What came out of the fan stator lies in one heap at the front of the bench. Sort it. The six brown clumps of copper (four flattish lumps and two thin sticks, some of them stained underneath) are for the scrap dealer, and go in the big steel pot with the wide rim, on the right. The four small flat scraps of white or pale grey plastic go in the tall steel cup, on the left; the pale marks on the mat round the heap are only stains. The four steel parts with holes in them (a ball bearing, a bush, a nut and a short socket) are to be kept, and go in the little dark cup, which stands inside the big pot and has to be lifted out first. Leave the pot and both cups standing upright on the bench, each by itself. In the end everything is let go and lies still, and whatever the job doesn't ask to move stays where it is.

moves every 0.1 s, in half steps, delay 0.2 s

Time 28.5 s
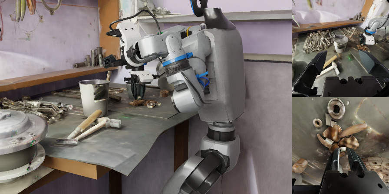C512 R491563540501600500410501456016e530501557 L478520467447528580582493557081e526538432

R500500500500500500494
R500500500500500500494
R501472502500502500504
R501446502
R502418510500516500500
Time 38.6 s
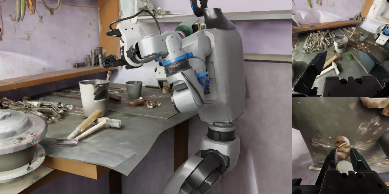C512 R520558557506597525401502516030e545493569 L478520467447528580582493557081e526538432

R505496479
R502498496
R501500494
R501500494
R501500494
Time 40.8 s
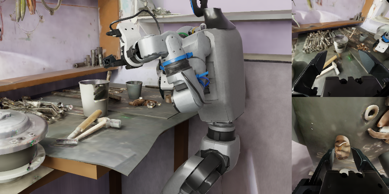C512 R522565551505597525401501514044e539501566 L478520467447528580582493557081e526538432

hold
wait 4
R500472500494496502500
R500444500488490501500
R506408505484478501500
R512394506482468498500
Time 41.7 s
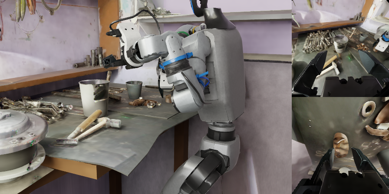C512 R521562552503597525401499513044e542498567 L478520467447528580582493557081e526538432

R521398529490456500500
R527410549498446501500
R533420567508440504493
R531424576512440506493
R528426578514438510493
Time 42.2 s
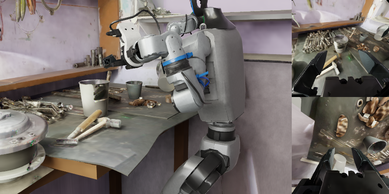C512 R524537561491598518401494484041e567483570 L478520467447528580582493557081e526538432

R524424579511440512500
R522428580510440515495
R520434584508442519500
R519452587507446524500
R520466591506448525500
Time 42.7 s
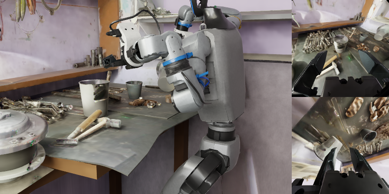C512 R529521579472594519419487443032e583484568 L478520467447528580582493557081e526538432

R521486593504452527500
R522500594502454528500
R526510599501458529495
R515504609504454537495
R516514603506456530500
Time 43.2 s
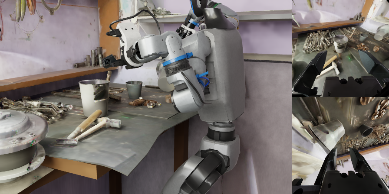C512 R530519596449586506445473421029e580486569 L478520467447528580582493557081e526538432

R529538583508460511500
R535538544505478497500
R518514519503494500500
R506500505
R505502504
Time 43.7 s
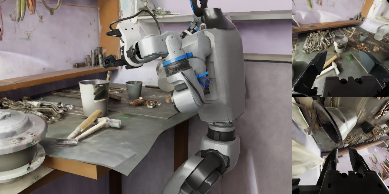C512 R531523611437577497468470410027e574488572 L478520467447528580582493557081e526538432

R507504503
R506504501
R504502502
hold
hold
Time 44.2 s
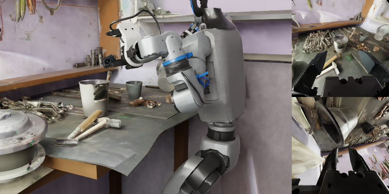C512 R532523611437578497467470410027e574488572 L478520467447528580582493557081e526538432

hold
hold
R497504500
R494508499
R492510499
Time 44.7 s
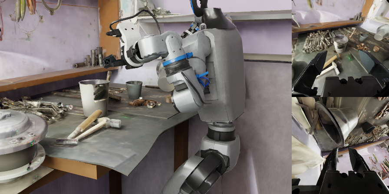C512 R532523611437577497467470411027e574488572 L478520467447528580582493557081e526538432

R489508498
R486508498
R486508498
R486506498
R486506498e489492498
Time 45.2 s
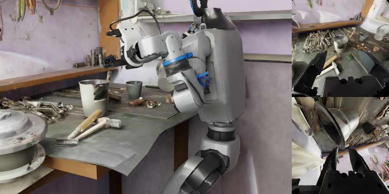C512 R531525612437578498466470411027e573488572 L478520467447528580582493557081e526538432

R489504498e489490498
R494508499
R498516501
R492512499
R489510498
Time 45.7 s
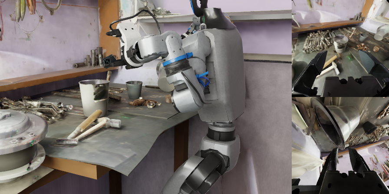C512 R529527611437577498467470411027e572488572 L478520467447528580582493557081e526538432

R489510498
R489510498
R489508498
R486506498
R489504498
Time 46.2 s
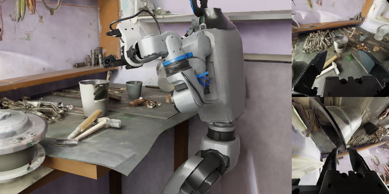C512 R528530611437578497466470411027e572489572 L478520467447528580582493557081e526538432

R489504498
R489504498
R486506498
R486506498
R486506498
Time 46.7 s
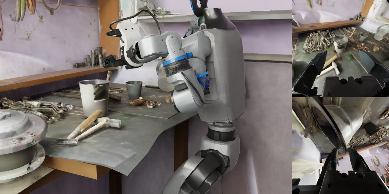C512 R527531611437578497466470411027e571489573 L478520467447528580582493557081e526538432

R486506498
R486506498
R489502498
R492500499
R494498499
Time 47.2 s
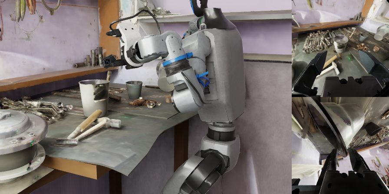C512 R525533611437578497466470411027e570490573 L478520467447528580582493557081e526538432

R496498498
R496496498
R496496498
R498496501
R498496501
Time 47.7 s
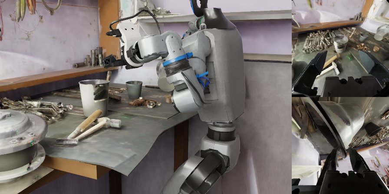C512 R524534611437578497467470411027e570490573 L478520467447528580582493557081e526538432

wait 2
R501498502500500500494
R501498502500500500494
R501500502500500500488
R500502500499500498488
R500502500499500498490
R500502500499500498493
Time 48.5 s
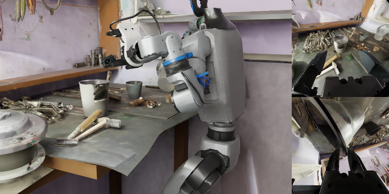C512 R524533611436577497467469411015e570490573 L478520467447528580582493557081e526538432

R503502500500500500495
R503502500502500499495
R499500496505500497504
R498498490509500496500
R494494477517500493500
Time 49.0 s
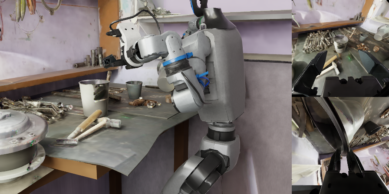C512 R523533610436577497468470410012e571489573 L478520467447528580582493557081e526538432

R489490466525500490500
R482490454532498487500
R478490444536498485500
R475492440538496485500
R475494437538496485500
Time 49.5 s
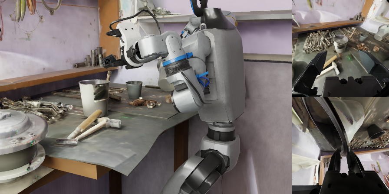C512 R522530605443581514464492407012e578486570 L478520467447528580582493557081e526538432

R476498441532496487500
R479500446531496488500
R486500459523498491500
R486498466517498496500
R488496479509498499500
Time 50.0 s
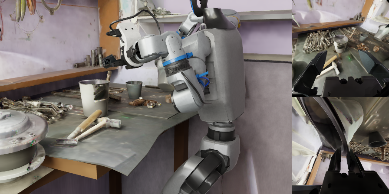C512 R519531594452580535466520408012e581485569 L478520467447528580582493557081e526538432

R489494488
R490492492501496502504
R491492494
R491492494
R492492496
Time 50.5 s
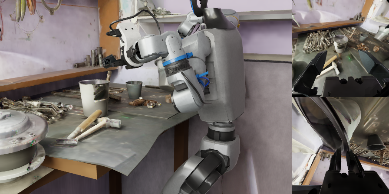C512 R518531592454580538466524409011e581485569 L478520467447528580582493557081e526538432

R492492496
R493494497
R496498498
hold
hold
